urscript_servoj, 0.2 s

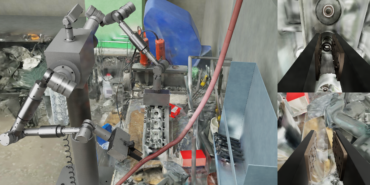R joints 61 -105 -69 -132 32 54 -10, 372 -437 157, 78 2 -62, 0 -100 -2, 19. L joints -52 111 71 -75 -30 -49 63, 430 -38 107, 0 -1 -100, 100 5 0, 12. Camera 487 -1560 1301, -9 82 -56, 99 10 0
servoj([1.0564, -1.8261, -1.1999, -2.3106, 0.5614, 0.9344, -0.1707]) # right
rq_move(193) # right
servoj([-0.8997, 1.9443, 1.2355, -1.3086, -0.5189, -0.8593, 1.1035]) # left
rq_move(217) # left

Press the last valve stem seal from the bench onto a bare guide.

rq_move(191) # right
servoj([-0.9001, 1.9405, 1.2312, -1.3183, -0.5214, -0.8457, 1.1095]) # left
rq_move(236) # left
